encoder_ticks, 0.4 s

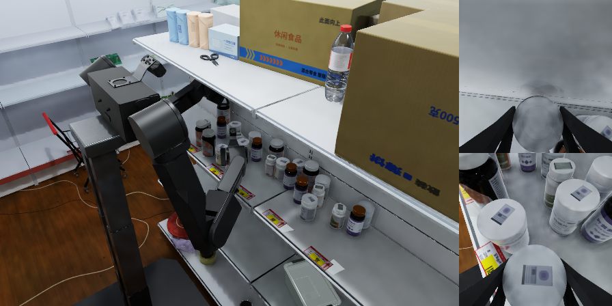R joints -12 13 26 -103 -28 29 60, 383 -4 65, 38 67 -64, 86 -51 -1, 53. L joints 28 -22 -11 94 18 17 -72, 556 297 148, 71 7 -70, 11 -99 0, 49. Camera -298 -921 870, 49 67 -56, 81 -59 0
1909,2198,2340,879,1726,2380,2733,53,2364,1801,1919,3117,2257,2247,1227,49

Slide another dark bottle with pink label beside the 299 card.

1910,2199,2341,879,1727,2380,2730,78,2364,1801,1919,3117,2257,2247,1227,7
